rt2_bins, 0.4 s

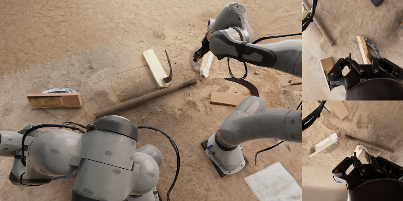R 396 -285 321, 23 15 -96, -31 95 7, 38. L 281 504 181, 13 -32 -94, -76 58 -30, 65. Camera -182 255 1132, 47 -22 -86, -42 -91 0

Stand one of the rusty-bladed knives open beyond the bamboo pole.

0 87 48 114 145 143 186 145 114 168 82 90 136 169 68
